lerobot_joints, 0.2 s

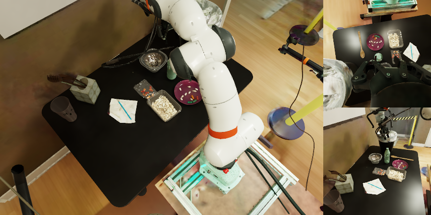R joints -2 40 -27 -66 12 78 -19, 580 -212 333, -42 10 -90, 16 99 4, 67. Camera -17 362 1152, 35 -30 -89, -64 -77 0
{"j1.pos": -1.8, "j2.pos": 40.0, "j3.pos": -27.2, "j4.pos": -65.6, "j5.pos": 11.9, "j6.pos": 78.3, "j7.pos": -18.9, "grip.pos": 76}

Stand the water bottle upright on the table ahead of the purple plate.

{"j1.pos": -0.2, "j2.pos": 37.9, "j3.pos": -28.1, "j4.pos": -68.5, "j5.pos": 9.8, "j6.pos": 77.5, "j7.pos": -17.9, "grip.pos": 75}
